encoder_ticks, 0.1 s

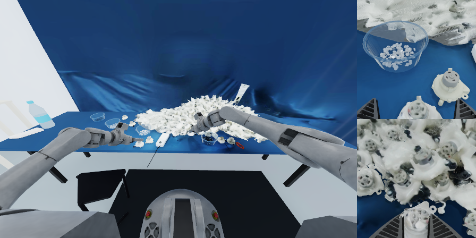R joints -14 -42 -62 -92 86 -49 -28, 554 -80 71, 60 29 -75, 43 -90 0, 30. L joints 74 57 -4 -110 -59 52 0, 463 356 63, 72 -19 -67, -25 -97 0, 94. Base. Camera -120 23 589, 86 1 -51, 2 -100 0
1890,1565,1338,997,3028,1493,1733,30,2890,2701,2000,798,1379,2640,2048,94,0,0,2048

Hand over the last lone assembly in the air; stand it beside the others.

1890,1565,1339,997,3029,1493,1733,0,2891,2703,1992,793,1373,2647,2050,95,0,0,2048
